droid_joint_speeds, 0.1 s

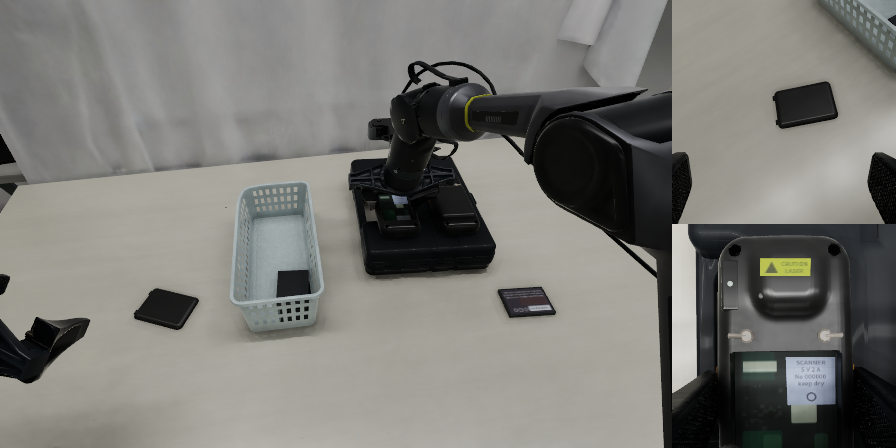R joints 16 127 -96 -8 45 21, 498 -182 79, 36 0 -93, -1 -100 0, 69. L joints 0 55 -22 -36 22 62, 252 254 172, 69 -20 -69, -46 -87 -20, 99. Camera -13 -37 516, 72 -6 -69, -9 -100 0

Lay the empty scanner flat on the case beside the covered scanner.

[0.01, 0.02, -0.03, -0.01, 0.05, 0.04, 0.10, 0.00, 0.00, 0.00, 0.00, 0.00, 0.00, 0.00]
